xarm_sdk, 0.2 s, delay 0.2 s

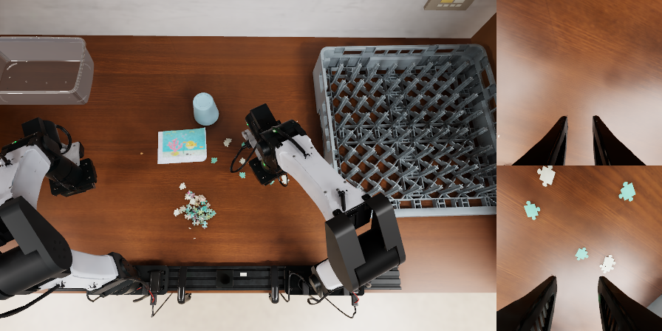R 271 -112 81, 3 1 -100, 51 -86 1, 37. L 235 373 58, -4 1 -100, 36 -93 -3, 23. Camera 32 -45 885, 30 -1 -95, 0 -100 1
right.set_servo_cartesian([271.2, -111.8, 80.8, 179.7, -2.1, 30.8])
right.set_gripper_position(336)
left.set_servo_cartesian([235.2, 373.1, 58.3, -178.5, 2.2, 21.3])
left.set_gripper_position(210)

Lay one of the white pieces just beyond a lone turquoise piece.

right.set_servo_cartesian([309.3, -70.6, 68.2, 179.5, -1.3, 40.7])
right.set_gripper_position(330)
left.set_servo_cartesian([244.9, 378.2, 71.5, -179.5, 0.0, 20.5])
left.set_gripper_position(213)
